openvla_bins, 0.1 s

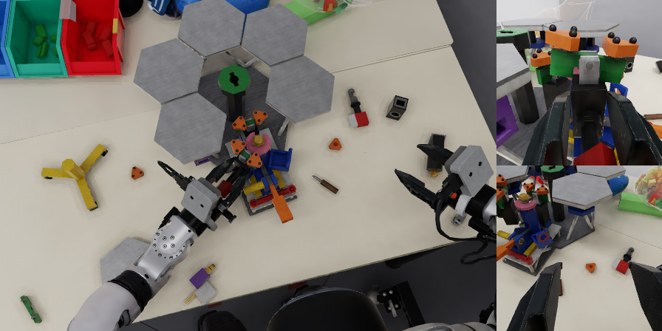R 250 -6 762, -67 -50 55, 70 -68 22, 52. L -16 4 839, 63 -74 25, 78 60 -18, 26. Camera 929, 0 -31 -95

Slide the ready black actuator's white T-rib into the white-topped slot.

128 128 128 128 128 128 159 127 128 128 128 128 128 0
